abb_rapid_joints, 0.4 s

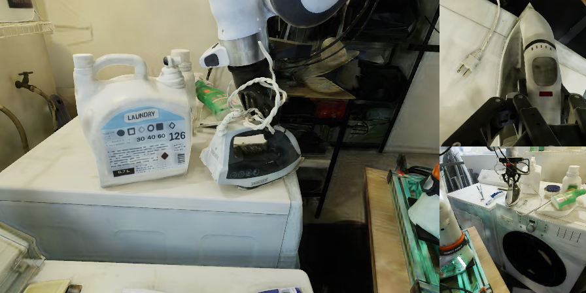R joints 2 5 25 -113 -9 101 -18, 454 189 116, -23 -25 -94, -74 68 0, 35. Camera 334 719 358, 34 -81 -48, -91 -41 4
MoveAbsJ [1.5,5.0,25.3,-112.7,-9.0,100.7,-18.1], vmax, fine, tool0;
g_MoveTo 35.0;

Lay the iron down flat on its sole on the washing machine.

MoveAbsJ [1.6,5.1,25.4,-112.0,-9.1,99.8,-17.8], vmax, fine, tool0;
g_MoveTo 0.0;
